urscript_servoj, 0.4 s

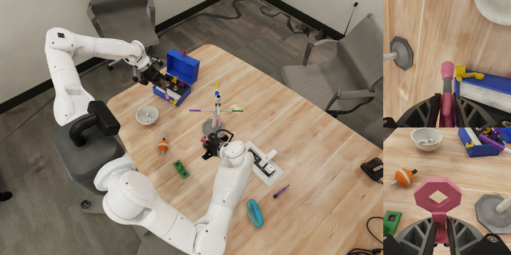R joints -54 -36 53 -100 19 18 74, 385 -104 187, -3 73 -68, 99 11 8, 12. L joints -52 -22 79 -97 27 -41 -7, 429 307 175, 29 -46 -84, -25 81 -53, 13. Camera 44 -447 1146, 31 41 -86, 79 -61 0
servoj([-0.9503, -0.6319, 0.9315, -1.7493, 0.3304, 0.3094, 1.2997]) # right
rq_move(219) # right
servoj([-0.9157, -0.3899, 1.3812, -1.6845, 0.4648, -0.7208, -0.1273]) # left
rq_move(214) # left

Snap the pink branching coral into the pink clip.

rq_move(255) # right
servoj([-0.9127, -0.4365, 1.4106, -1.7787, 0.2209, -0.6233, -0.2098]) # left
rq_move(234) # left
